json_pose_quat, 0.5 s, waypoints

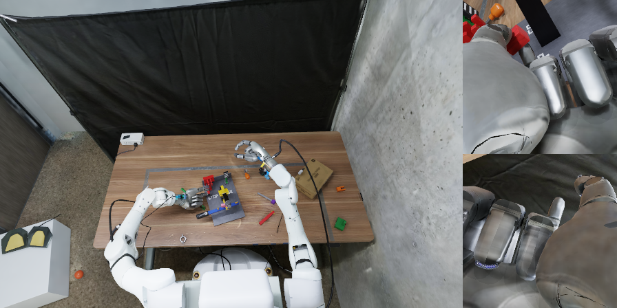R 627 -34 357, 15 89 -43, -98 20 9, 22, tips -40 -148 231, -38 -177 232, -13 -144 130, 6 -146 130, 25 -150 123. L 558 122 94, 27 -96 2, -16 -6 -99, 13, tips -33 151 233, -34 172 232, -12 143 138, 9 144 134, 28 149 125. Camera -86 2 1391, 56 -1 -83, -4 -100 -2
{"right": {"position": [0.627, -0.034, 0.357], "rotation": [0.388, -0.517, 0.671, 0.363], "gripper": 0.022, "thumb": [-0.040, -0.148, 0.231], "index": [-0.038, -0.177, 0.232], "middle": [-0.013, -0.144, 0.130], "ring": [0.006, -0.146, 0.130], "little": [0.025, -0.150, 0.123]}, "left": {"position": [0.558, 0.122, 0.094], "rotation": [0.035, -0.154, 0.684, -0.712], "gripper": 0.013, "thumb": [-0.033, 0.151, 0.233], "index": [-0.034, 0.172, 0.232], "middle": [-0.012, 0.143, 0.138], "ring": [0.009, 0.144, 0.134], "little": [0.028, 0.149, 0.125]}}

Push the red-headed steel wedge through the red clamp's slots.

{"right": {"gripper": 0.025, "thumb": [-0.040, -0.149, 0.230], "index": [-0.038, -0.176, 0.231]}, "left": {"position": [0.563, 0.122, 0.095], "rotation": [0.034, -0.154, 0.684, -0.713], "gripper": 0.000}}
